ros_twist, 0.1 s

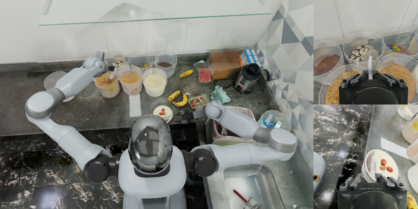R 350 -160 266, 20 69 -70, 90 16 41, 30. L 700 241 399, 63 -16 -76, -23 -97 2, 10. Camera -187 -7 1390, 50 -3 -86, -6 -100 0

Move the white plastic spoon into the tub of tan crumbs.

right_twist: {linear: {x: 0.000, y: 0.000, z: 0.000}, angular: {x: 0.00, y: 0.00, z: 0.00}}
right_gripper: {position: 0.031}
left_twist: {linear: {x: -0.038, y: -0.156, z: -0.039}, angular: {x: 0.06, y: 0.11, z: -1.02}}
left_gripper: {position: 0.000}
